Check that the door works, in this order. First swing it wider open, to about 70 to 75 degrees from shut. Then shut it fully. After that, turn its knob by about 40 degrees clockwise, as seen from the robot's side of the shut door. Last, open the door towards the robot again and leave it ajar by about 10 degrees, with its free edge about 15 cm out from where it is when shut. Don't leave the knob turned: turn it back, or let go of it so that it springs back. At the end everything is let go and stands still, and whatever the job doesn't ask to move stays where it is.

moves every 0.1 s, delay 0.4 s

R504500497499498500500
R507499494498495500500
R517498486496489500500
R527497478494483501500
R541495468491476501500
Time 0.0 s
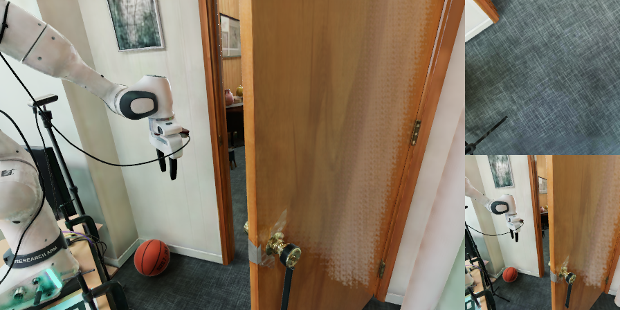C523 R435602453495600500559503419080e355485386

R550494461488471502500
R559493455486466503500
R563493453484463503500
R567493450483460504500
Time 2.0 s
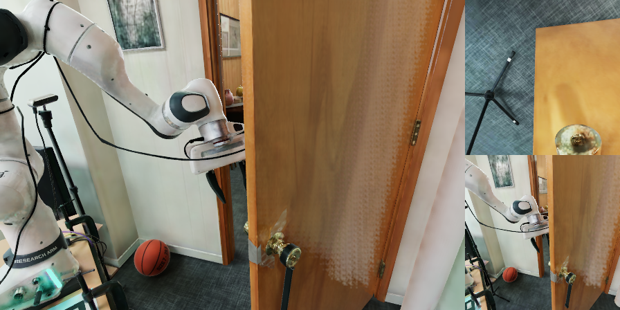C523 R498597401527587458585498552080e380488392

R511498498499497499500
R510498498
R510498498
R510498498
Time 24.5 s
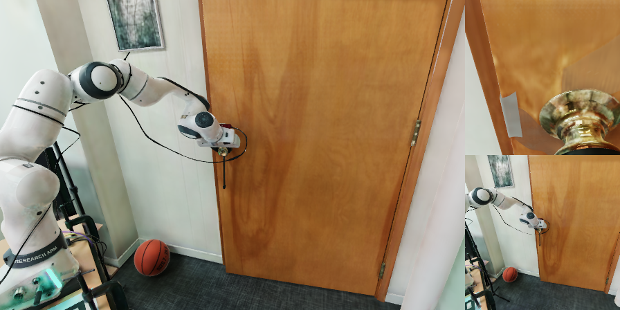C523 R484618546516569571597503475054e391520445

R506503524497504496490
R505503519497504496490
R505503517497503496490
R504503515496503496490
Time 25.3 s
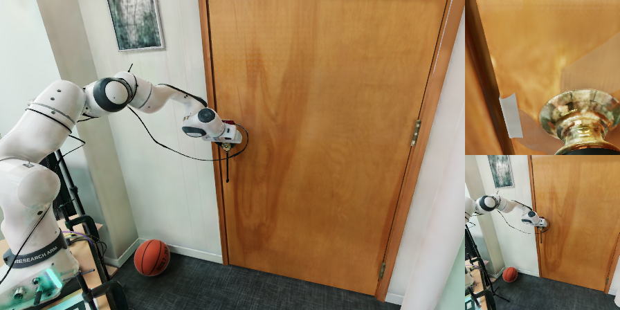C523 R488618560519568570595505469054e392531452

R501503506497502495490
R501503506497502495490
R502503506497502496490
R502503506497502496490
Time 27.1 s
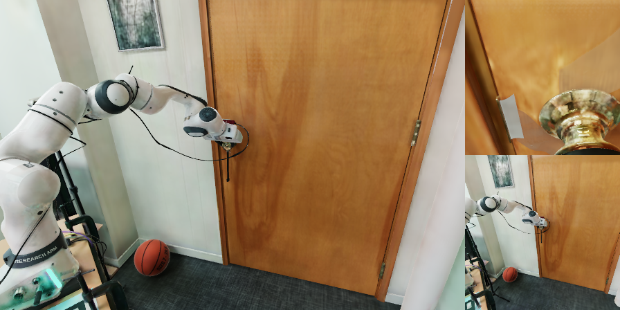C523 R488618561517569571594510468054e394533452

R499499505509501530490
R500499506508501527490
R501500506506502520490
R501500507504502515490
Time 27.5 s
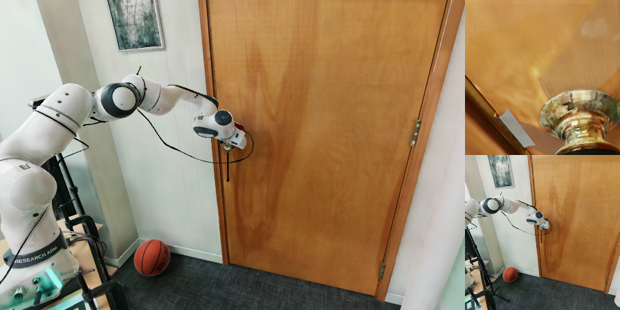C523 R488618561496563577587540471054e401535448

R501500507502502509490
R501500507500502505490
R501500506
R501500506
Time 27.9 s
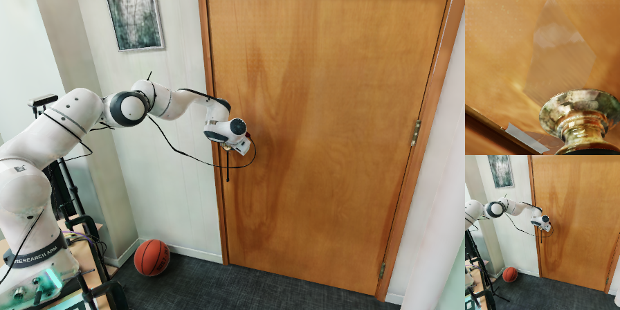C523 R487618561481553583573564476054e408540445

R501500505
R501500505
R501500504
R501500504
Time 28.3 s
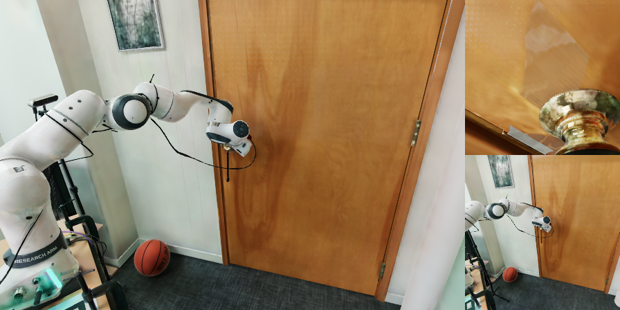C523 R487618561478551583570568477054e410542444

R501500504
R501500504
R501500504
R501500504
R501500504
R501500504
R501500504
R501500504
R500500500499501500490
R499500496
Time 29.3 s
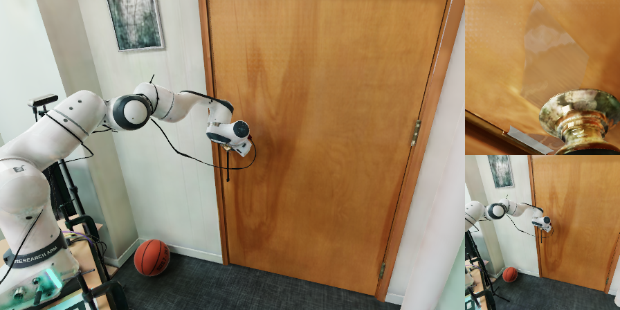C523 R487618562478550583569568477054e410542444

R495500485499499500490
R492500475499497500490
R488500459498495498490
R485501445498493495490
R483501432496491487490
R482501424494490480490
R483501420492490472490
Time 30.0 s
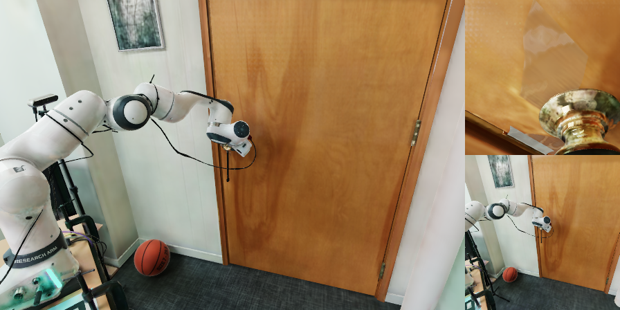C523 R487618561477550583569569477054e410541444

R484501419491490466490
R487501422490490461490
R489501426490491459490
R491501433490492460490
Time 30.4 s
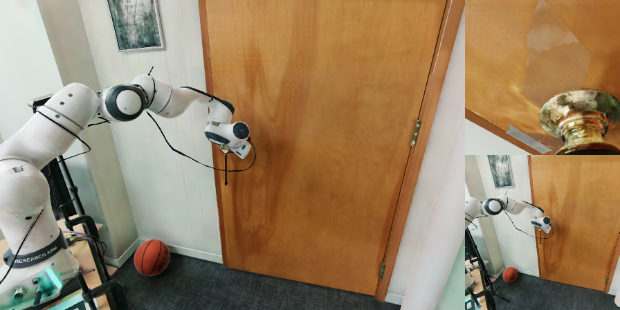C523 R484618550476553581574564480054e408532441

R493500439491492462490
R494500450492494467490
R496500458493495471490
R497500467494496477490
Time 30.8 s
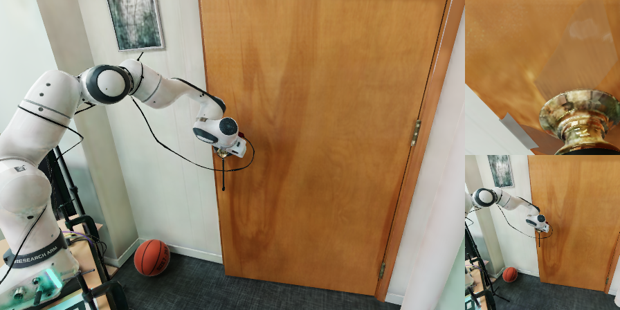C523 R482618536488563577590539482054e402519436

R497500473495497482490
R498500477495498487527
R498500479496498490527
R497500480496498492523
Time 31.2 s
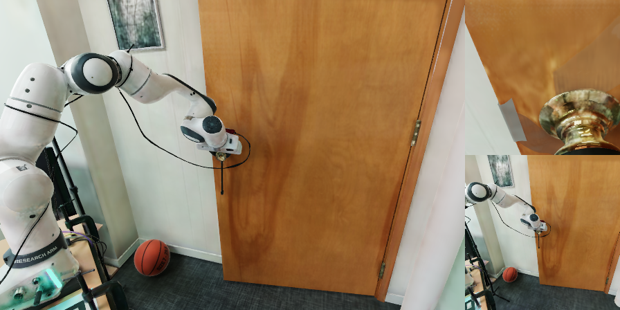C523 R481618528504568573598511484054e396511433

R493500483497498494500
R492501484497499495500
R491501484497499496500
R491501484496499496500
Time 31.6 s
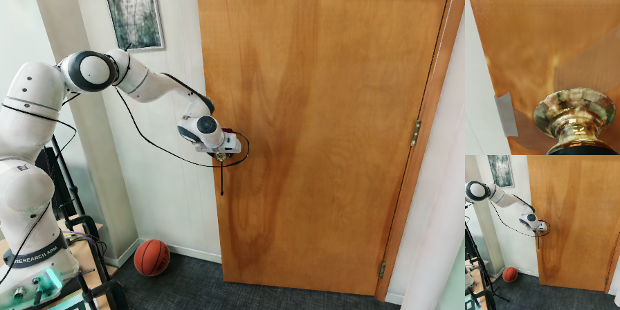C523 R482618526509568573599503485079e395510433

R490498480496499496500
R489494477496499496500
R487486468496498496500
R485479459496498497500
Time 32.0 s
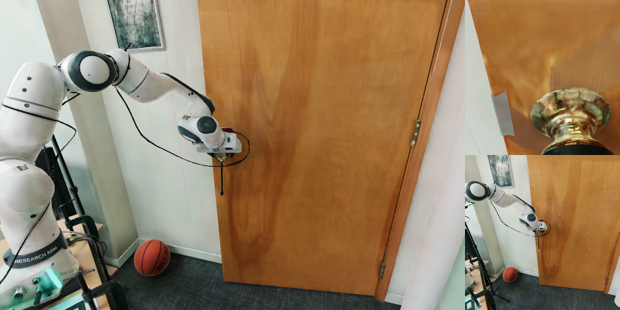C523 R483618526509568573599503485079e395510432

R482473451496498497500
R479470448496498498500
R478472449497498498500
R476475453497498499500
R475484461497497500500
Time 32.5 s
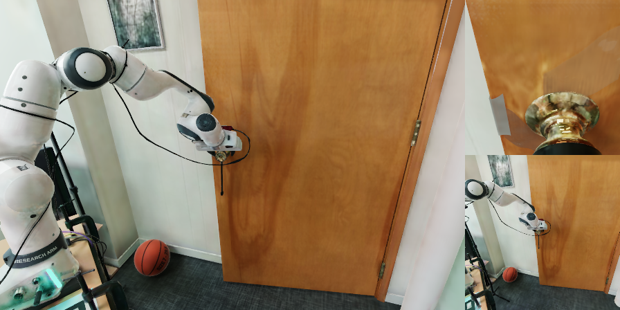C523 R484614522511568573599501484080e393507430

R475491468496497500500
R476498475496497501500
R478503480497497501500
R480505482497497500500
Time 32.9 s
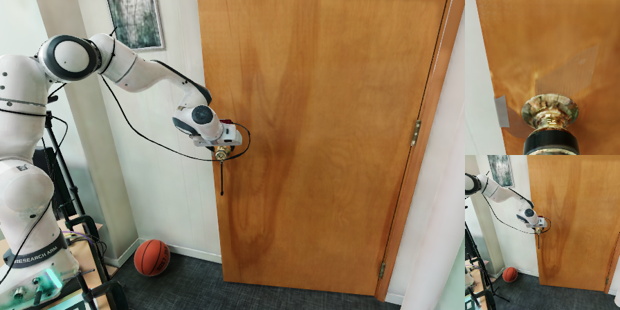C523 R484604513513568573599499483080e390501422

R482506484497497500500
R482505484497497500500
R483504485497497500500
R483504485497497500500
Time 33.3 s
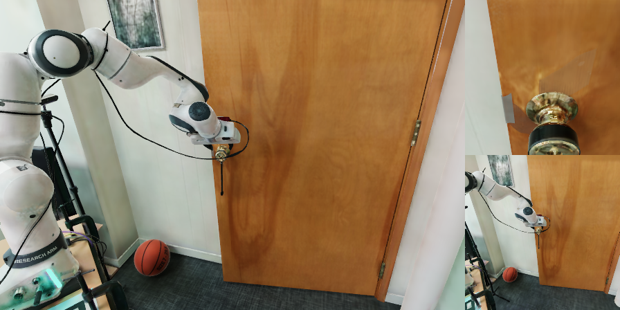C523 R482602510512568572599499484080e388498419

R483504485497497500500
R483504485497497500500
R483504485497497500500
R484504486498498500500
R486504489
R490504492
R493504495
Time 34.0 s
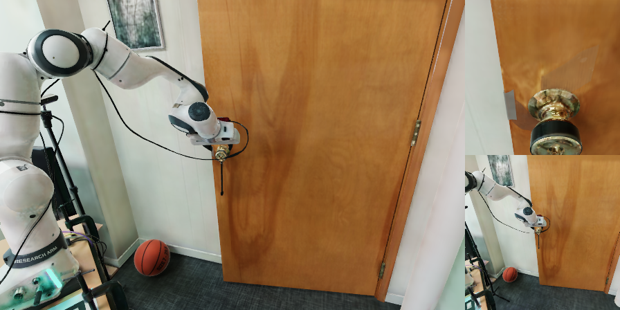C523 R481602509512569572599499485080e388497418

R495505497
R496506497
R496506498
R496506498
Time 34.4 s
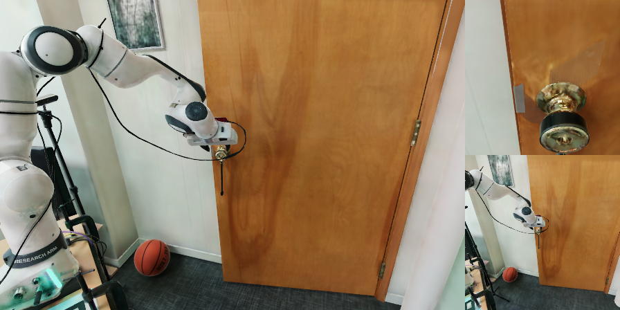C523 R479602507511569572599500485080e386496416

R497506498
R497506498
R497506498
R497506498
R497506498
R497505498
R499503498
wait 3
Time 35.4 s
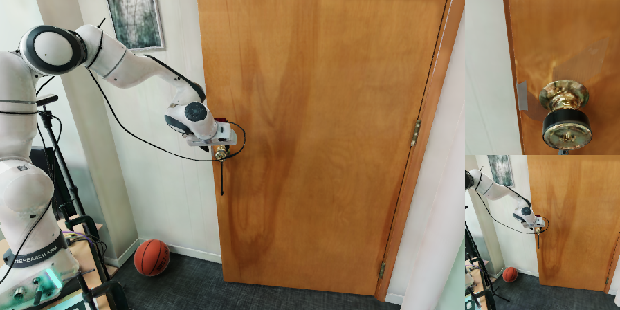C523 R478603506510569571599500486080e386496416

hold
hold
hold
hold
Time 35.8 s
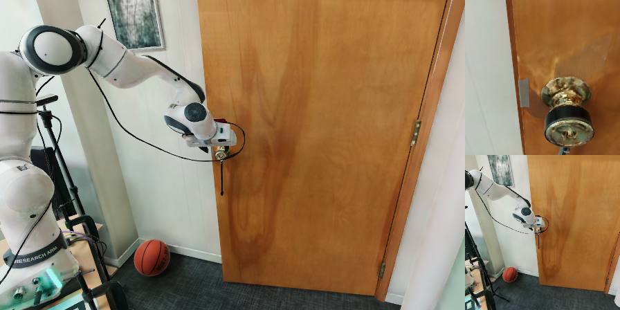C523 R478603506510570571599500486080e386496416

hold
hold
hold
hold
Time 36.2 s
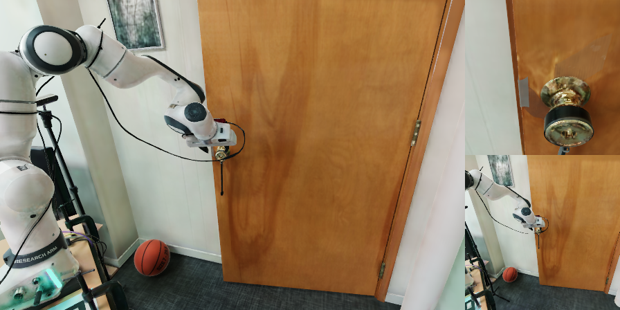C523 R478603506510570571599499486080e386496416

hold
hold
hold
hold
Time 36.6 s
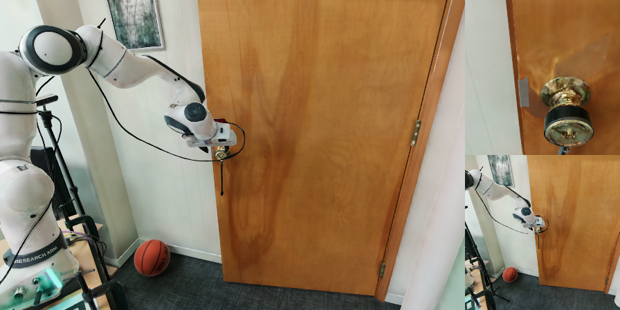C523 R478603506510570571599499486080e386496416

hold
hold
hold
hold
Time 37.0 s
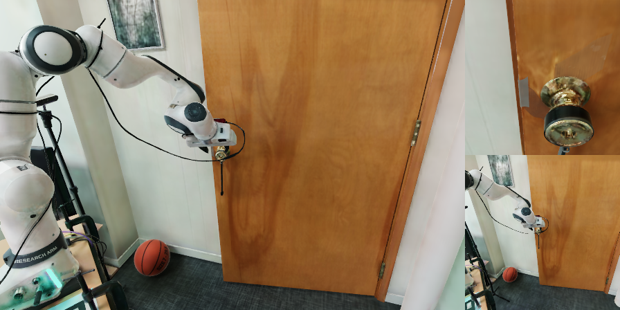C523 R478603506510570571599499486080e386496416

done
